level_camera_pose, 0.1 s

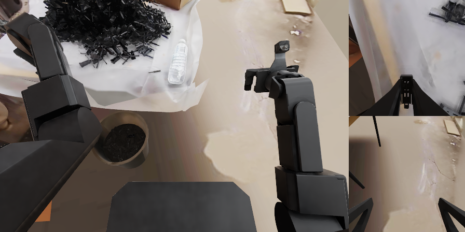R 298 391 383, 8 54 84, 99 -13 -1, 99. L -455 386 436, -42 86 27, 46 -5 89, 16. Base. Camera 1017, 0 87 49, 100 0 0
R575598346508554584599487499099 L386597359458586527546495589016 B500500500

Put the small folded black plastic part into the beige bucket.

L388593357457585532549492587010
